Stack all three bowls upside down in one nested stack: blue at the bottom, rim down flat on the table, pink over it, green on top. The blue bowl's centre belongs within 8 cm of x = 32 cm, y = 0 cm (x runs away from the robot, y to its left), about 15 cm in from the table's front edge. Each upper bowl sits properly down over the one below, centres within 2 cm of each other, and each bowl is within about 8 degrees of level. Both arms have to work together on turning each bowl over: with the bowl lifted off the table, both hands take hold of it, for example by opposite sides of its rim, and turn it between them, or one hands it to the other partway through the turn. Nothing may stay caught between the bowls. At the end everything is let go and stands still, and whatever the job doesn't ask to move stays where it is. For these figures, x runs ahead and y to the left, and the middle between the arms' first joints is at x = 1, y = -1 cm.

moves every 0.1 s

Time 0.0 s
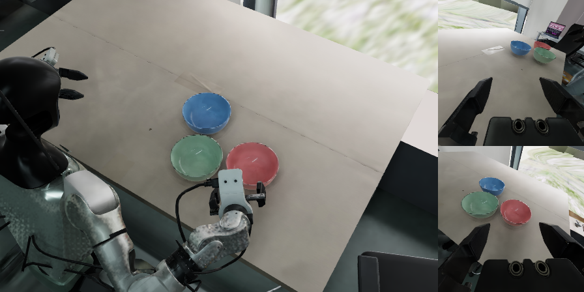C553 R512714388516546587598480492082e467707325 L408728471597526503508478403082e355716425

R499501515499504503460
R499503530498508507460
R496504537497510509469
R495507537496510511487
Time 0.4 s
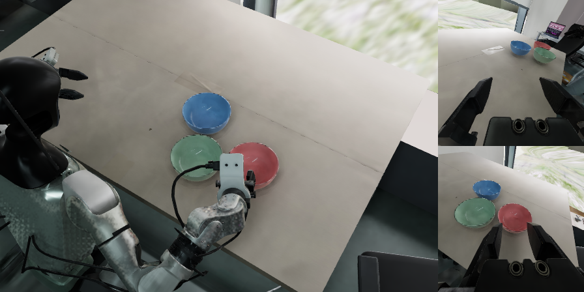C553 R513714398522548585597485483038e472707330 L408728471597526503508478403082e355716425

R495510537496510512500
R495511538495510512500
R494514537495510512500
R494515537494510511500
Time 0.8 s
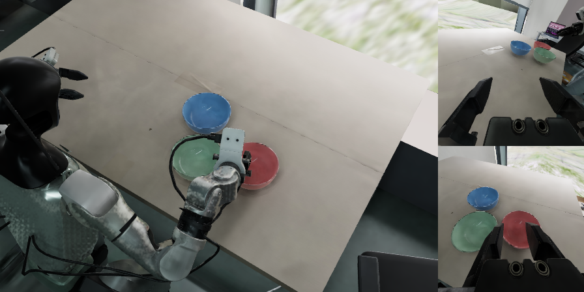C553 R513716413526553581596496471036e479709342 L408728471597526503508478403082e355716425

R494517537494511512500
R494517536493511511500
R494518536493510511500
R496516534493509510500
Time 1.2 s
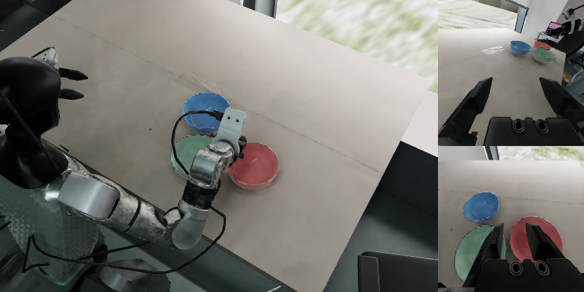C553 R511720427529560575591507459036e481713360 L408728471597526503508478403082e355716425

R496516535494510510500
R497515536494511509500
R498513532494510508500e495493535
R499512529494510507500e496490530
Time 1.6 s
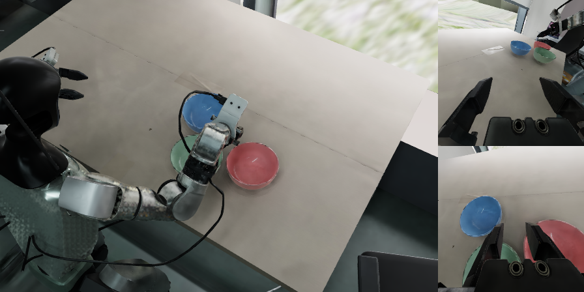C553 R511726438531569566583514446036e479713375 L408728471597526503508478403082e355716425

R496510530497509508500
R494507530498508507500
R496503522499505504500
R499501517499505502500
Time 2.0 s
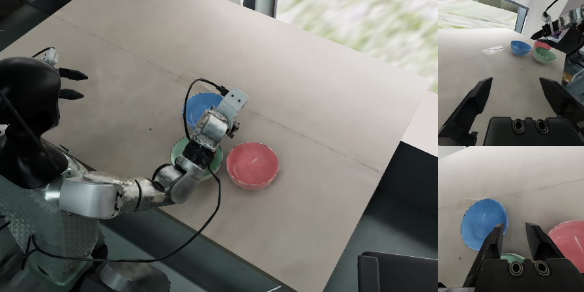C553 R510731446530574560575520438036e476710383 L408728471597526503508478403082e355716425

R499500516499505502500
R497498516500504502500
R498497514500503501500
R498496513500502500500
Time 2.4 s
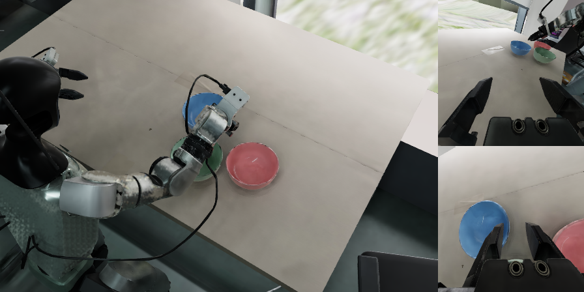C553 R510734449530577556570522432036e475709387 L408728471597526503508478403082e355716425

R497495514500502500500
R497495514501502500500
R498495513501501500500
R498493511
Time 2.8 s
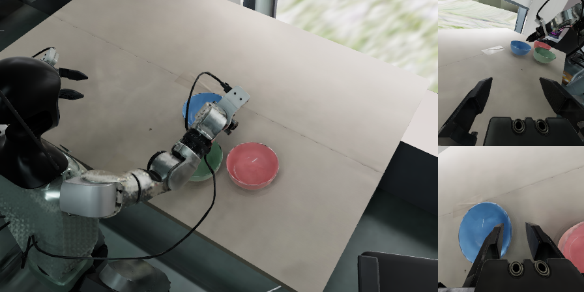C553 R510736451530579554566524429036e474707389 L408728471597526503508478403082e355716425

R498491509
R497489509502498497500
R497488509502498497500
R497488509502498497500
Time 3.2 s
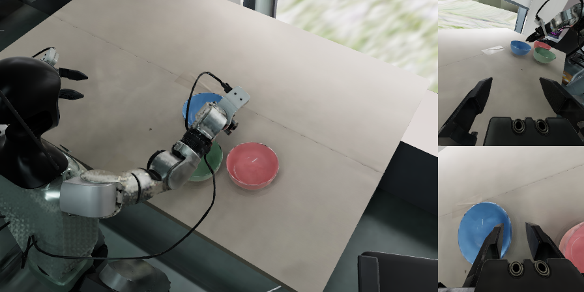C553 R510736451530579554566524429036e474707390 L408728471597526503508478403082e355716425

R498488508502498497500
R498492506501498497500
R499495504
R500496502
